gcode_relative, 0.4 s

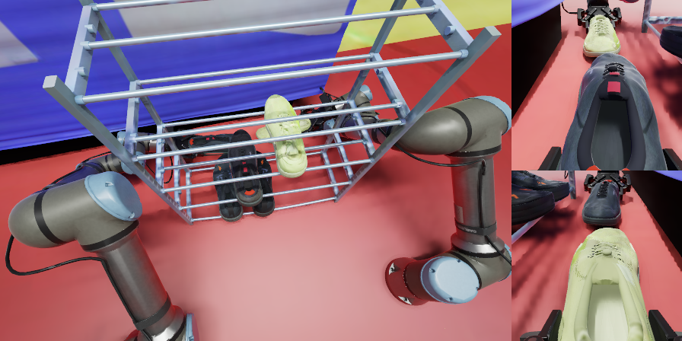R 691 -264 25, -4 91 -40, 100 4 -1, 76. L 695 166 22, -4 -92 -40, -100 5 1, 85. Camera 110 68 928, 42 -10 -90, -23 -97 0

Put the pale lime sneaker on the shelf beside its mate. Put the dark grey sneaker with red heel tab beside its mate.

T1 G91 G1 X0.0 Y0.0 Z0.0 A0.0 B0.0 C0.0 S36.4
T2 G91 G1 X-3.0 Y0.2 Z1.8 A0.0 B-0.2 C0.2 S44.9
